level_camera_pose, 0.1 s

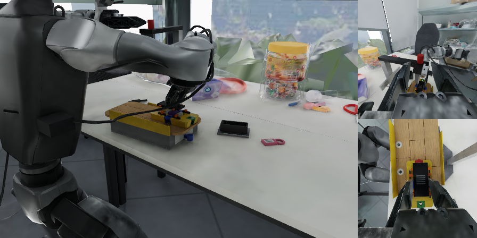R -17 256 731, -42 86 30, 58 -1 82, 31. L -103 57 776, 95 -1 -30, -30 -2 -95, 41. Camera 359, 0 38 92, 100 0 0
R496564433458586530558499582031 L474514444595499470470498405041

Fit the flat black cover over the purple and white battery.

R496564432458585530557499582000 L474514444595499470470498405042
